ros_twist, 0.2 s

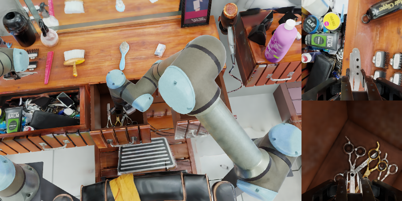R 330 68 58, -1 -1 -100, -50 86 0, 24. L 459 502 275, 0 0 -100, 99 10 0, 26. Camera -260 -21 1334, 45 -3 -89, -11 -99 -2

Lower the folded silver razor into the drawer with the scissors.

right_twist: {linear: {x: -0.001, y: 0.001, z: 0.274}, angular: {x: 0.00, y: 0.00, z: 0.00}}
right_gripper: {position: 0.024}
left_twist: {linear: {x: -0.107, y: -0.258, z: 0.009}, angular: {x: 0.00, y: 0.00, z: 0.06}}
left_gripper: {position: 0.000}
